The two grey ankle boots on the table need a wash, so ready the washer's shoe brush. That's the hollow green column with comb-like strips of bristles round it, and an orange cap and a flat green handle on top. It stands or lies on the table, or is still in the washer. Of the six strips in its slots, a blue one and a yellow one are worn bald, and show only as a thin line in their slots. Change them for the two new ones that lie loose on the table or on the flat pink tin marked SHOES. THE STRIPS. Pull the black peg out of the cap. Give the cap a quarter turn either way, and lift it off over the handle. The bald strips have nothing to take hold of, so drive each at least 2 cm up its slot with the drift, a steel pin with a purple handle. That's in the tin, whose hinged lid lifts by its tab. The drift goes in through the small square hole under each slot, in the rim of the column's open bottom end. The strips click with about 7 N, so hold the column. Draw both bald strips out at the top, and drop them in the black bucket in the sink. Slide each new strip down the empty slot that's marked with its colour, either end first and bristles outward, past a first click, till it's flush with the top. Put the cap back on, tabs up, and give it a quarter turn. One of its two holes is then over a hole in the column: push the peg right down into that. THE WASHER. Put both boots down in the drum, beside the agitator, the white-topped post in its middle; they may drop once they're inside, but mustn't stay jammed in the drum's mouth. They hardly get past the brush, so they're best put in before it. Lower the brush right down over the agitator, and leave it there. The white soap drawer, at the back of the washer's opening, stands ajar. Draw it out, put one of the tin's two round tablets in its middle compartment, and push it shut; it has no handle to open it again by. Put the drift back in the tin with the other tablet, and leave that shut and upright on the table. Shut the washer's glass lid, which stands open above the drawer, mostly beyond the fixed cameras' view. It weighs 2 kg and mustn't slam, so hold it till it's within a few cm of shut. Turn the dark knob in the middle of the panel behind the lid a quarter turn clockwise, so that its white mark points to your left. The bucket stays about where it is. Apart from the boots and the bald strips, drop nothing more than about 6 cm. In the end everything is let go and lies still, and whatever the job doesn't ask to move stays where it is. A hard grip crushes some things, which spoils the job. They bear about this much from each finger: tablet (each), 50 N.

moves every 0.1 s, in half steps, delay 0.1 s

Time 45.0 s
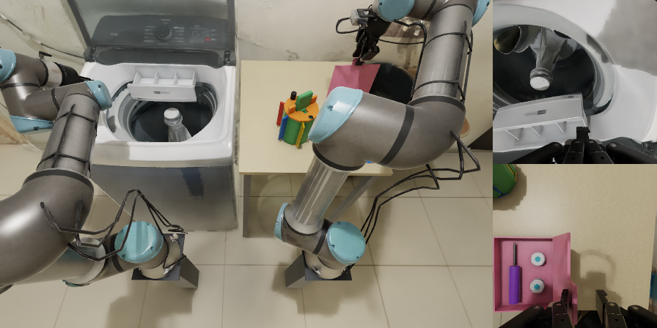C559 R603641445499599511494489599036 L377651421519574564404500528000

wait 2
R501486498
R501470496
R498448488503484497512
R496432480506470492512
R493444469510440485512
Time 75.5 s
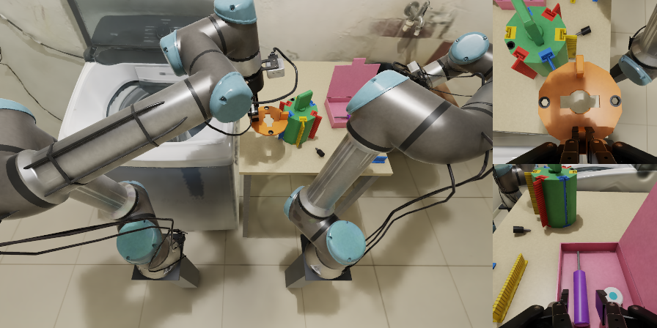C559 R617667413429570497496500600036 L508642373516599501508500400010

L474688476500474500490
L480666483500482500490
L486636489500488500490
L491610492502494499490
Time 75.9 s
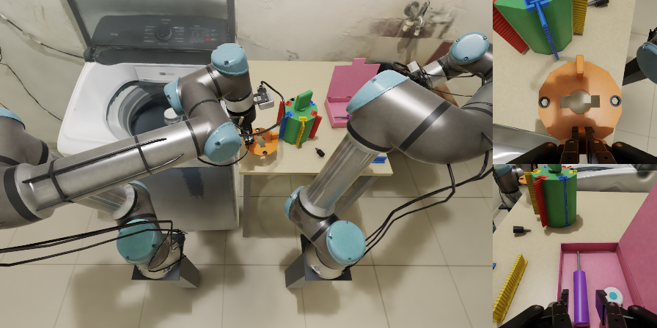C559 R617667413429570497496500600036 L505665371516599503521500402010

L494582495
L497562497
L498542499
L499528498
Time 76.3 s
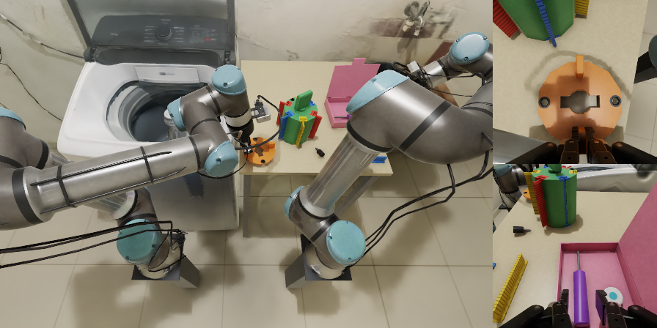C559 R617667413429570497496500600036 L504676370516599504523500403010

L499518498500500500522
L499510498500500500522
L499506498500500500522
L499502498500500500522
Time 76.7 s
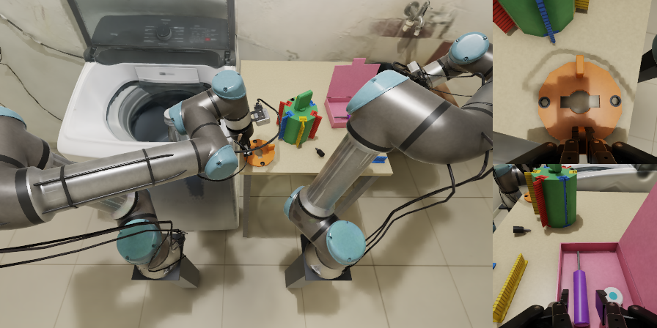C559 R617667413429570497496500600036 L504679370516599504523501403012

L499502498500500500517
hold
hold
hold
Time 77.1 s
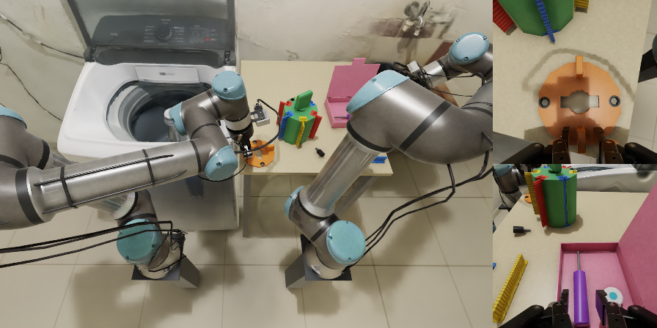C559 R617667413429570497496500600036 L504679370516599504523501403032

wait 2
R492510500 L501482502
R484518501500498500500 L501464502
R469532501 L506422505500498500510
R458540500500496500500 L511386507500498500510
R454544499 L538356524500492500510
R451544498 L566334539499488498510
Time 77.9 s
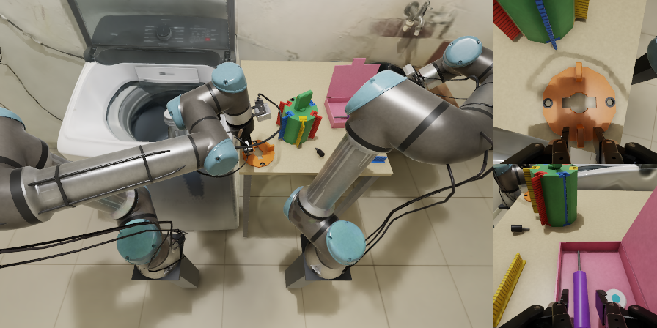C559 R614670413429570496496501600036 L505672370516599504523501403035

R453544497 L592328556499482498500
R454542499 L612326567501478498500
R460538499 L627334577501474496500
R464532498 L640342584501472496500
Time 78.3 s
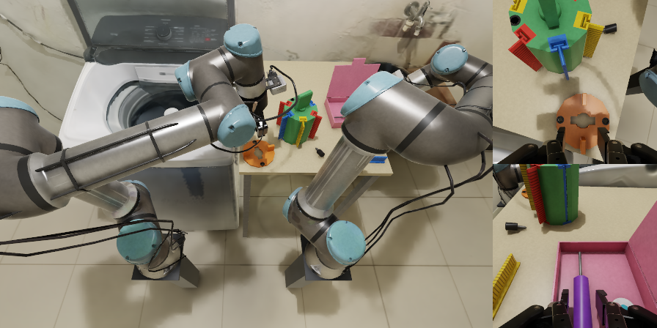C559 R609675412429570496495501600036 L515651376517598506530500405042

R473522500 L650366589501470496500
R481516499 L655386594501470496500
R487508500502500499464 L645412586501472496500
R494504500502500499464 L630432578501476498500
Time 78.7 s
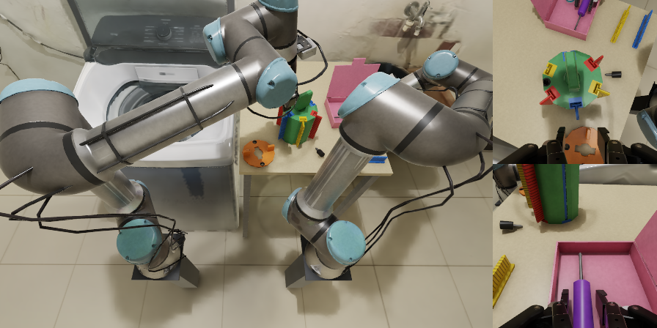C559 R605679412429570496495501600036 L532634386518598508541500409042

R496500499502500499464 L602452561501480498500
L577466548501486498500
R498500501500500500478 L551480531502490499500
R498500501500500500478 L531490520
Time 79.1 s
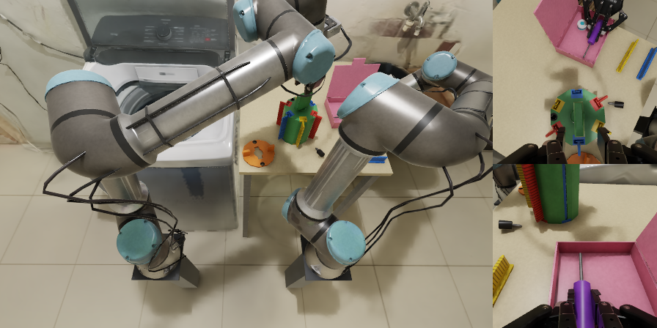C559 R605679412429570496495500600023 L545627394518598510549500413042

R500500500500500500478 L516496512
L508498506
L505500503
hold
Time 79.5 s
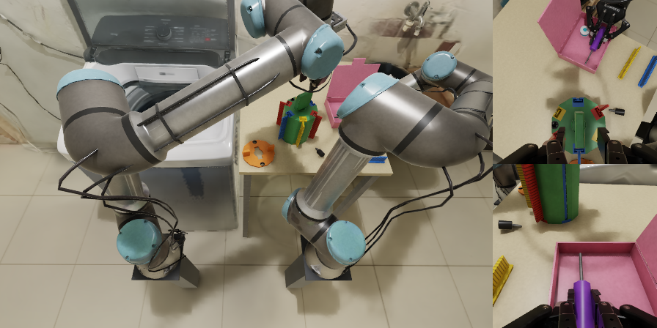C559 R605679412429570496495500600023 L548626396518598511551501414042

hold
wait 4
L498512501
L498524501
L498542501499498498500
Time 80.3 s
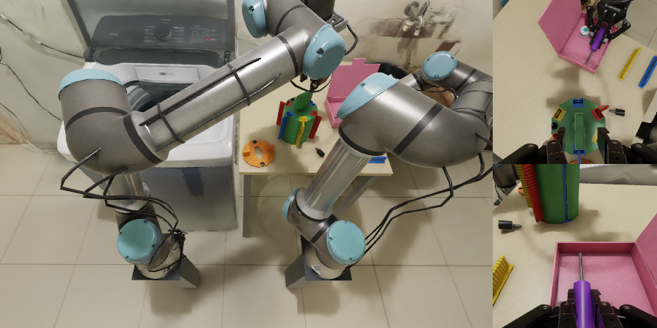C559 R605679412429570496495500600023 L549627396518598511551501414042

L498556501
L498562501
L498564501
L500562500
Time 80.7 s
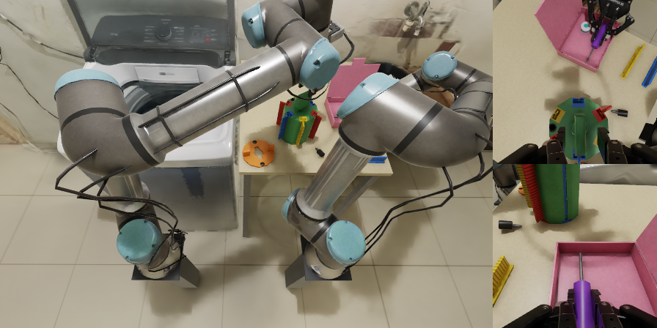C559 R605679412429570496495500600023 L549633396518598511551500414042

L500560500
L500552500
L498544501
L498532501
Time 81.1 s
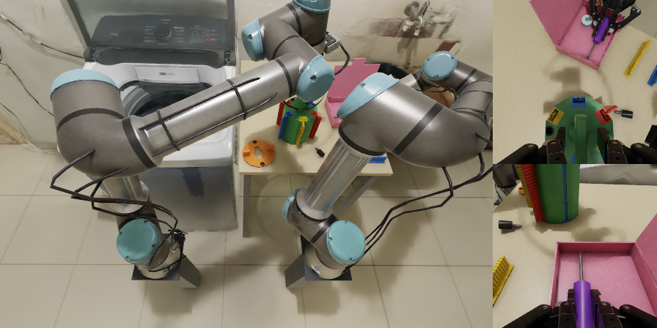C559 R605679412429570496495500600023 L549640396518598511551500414042

L498520501
L498512501500500500460
L498504501500500500460
L500502500500500500460
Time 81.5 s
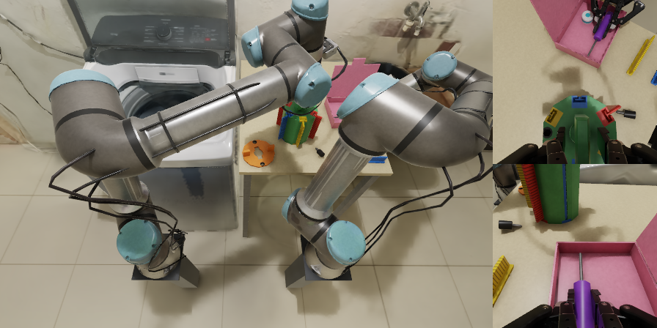C559 R605679412429570496495500600023 L548643396518598511551500414042

hold
L500500500500500500468
L500500500500500500483
L500498500500500500483
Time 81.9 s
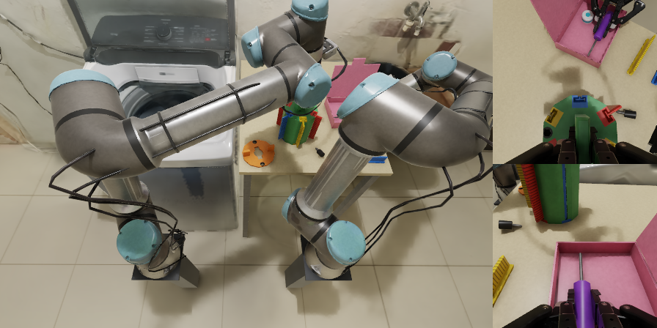C559 R605679412429570496495500600023 L548643396518598511551500414017

L500498500500500500483
R500484500 L500482500
R500468500 L500466500
R498432492 L485440498510512493490
R497400484500498500490 L470420498522524483490
R493370450499496504490 L440424495543544468490
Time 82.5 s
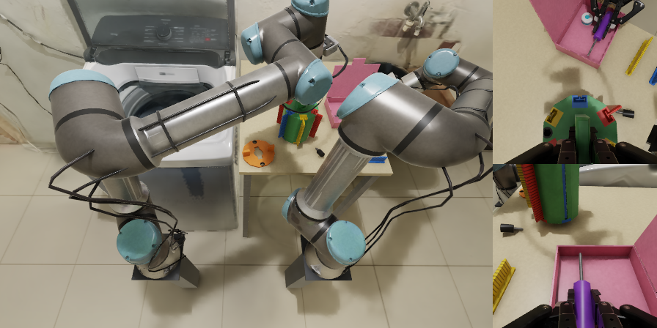C559 R605676412429570496495500600022 L548640396519598512550501414017

R491352419498492509490 L418432491560562457490
R486344389498490513490 L398446487572576447490
R483338372498488515490 L387456484581584442490
R459350364496484520490 L380460483586588439490
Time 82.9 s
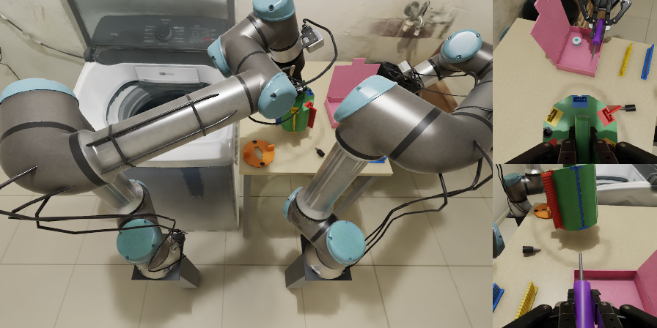C559 R604659404427568493492501600022 L540632395539589525530513406017

R436360363495482526490 L377462480588588438490
R391398395495476533490 L375462479590588438490
R354430429493472540490 L374462475592588437490
R342460489494474537490 L380464475587584441490
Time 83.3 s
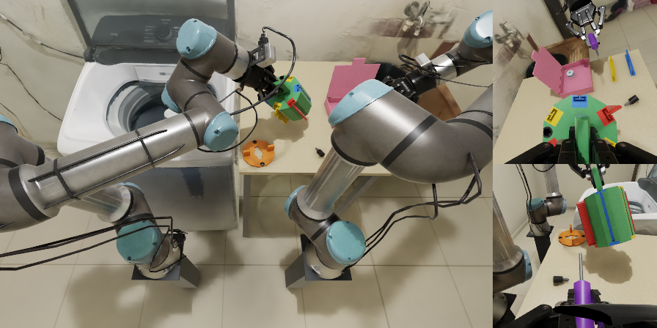C559 R597643389421560487484502599022 L526627394570564531502542409017

R337478536494476535490 L388466473582578444490
R360488563495480526490 L405472476568564455490
R380494573496484522490 L421478480556552464490
R409496565496488516490 L441484484540538473490
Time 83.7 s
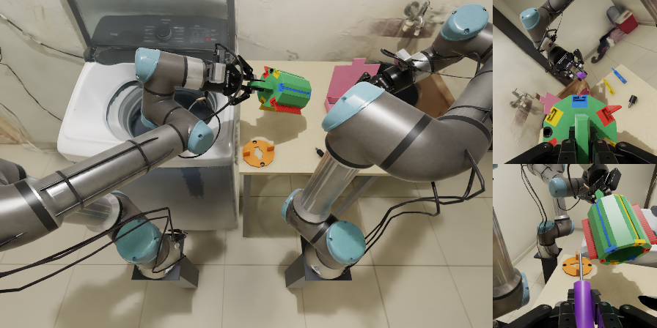C559 R578639390415547477474501597022 L513623391591536521489570430017

R432498552497492511490 L457490488530528481490
R456500534498496507490 L473494493519518488490
R473500521 L484496496512510492490
R484500511 L491498498507506496490
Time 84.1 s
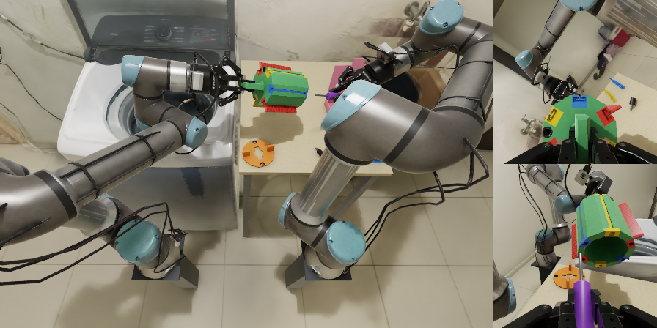C559 R569639397414542473470500595022 L507622390596525513487580442017

R493500506 L496500499
R497500503
hold
hold
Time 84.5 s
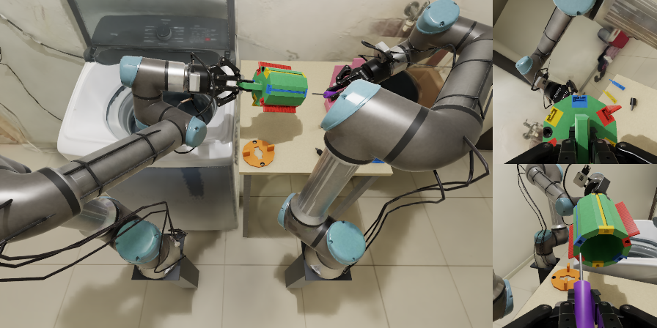C559 R568639398413542473470500595022 L506622389597523512487582444017

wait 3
R493494496
R486488494
R481484491
R478482490
R476486490
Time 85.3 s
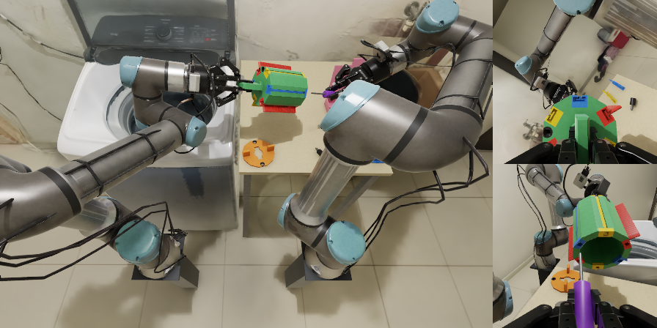C559 R567638398413542473470500595022 L506622389597523512487582444017

R477490492
R477496492
R477498492
R479500492
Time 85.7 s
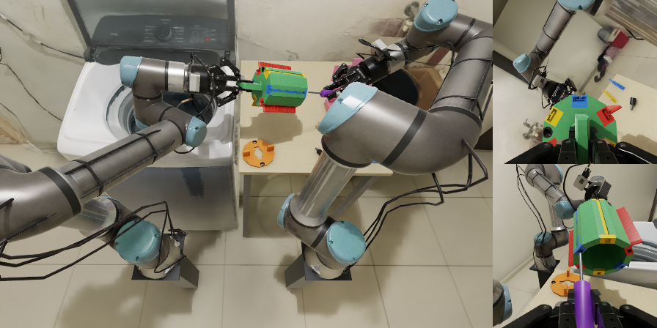C559 R564637397413542473470500595022 L506622390597523512487582444017

R479502494
R484502494
R488502495
R493500498
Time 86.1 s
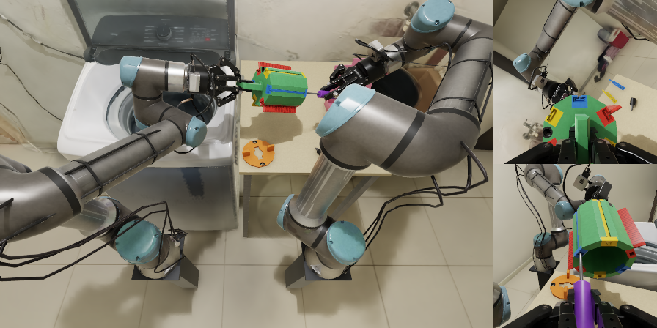C559 R562637396413542473470501595022 L506622389597523512487582444017

R495500497
hold
hold
hold
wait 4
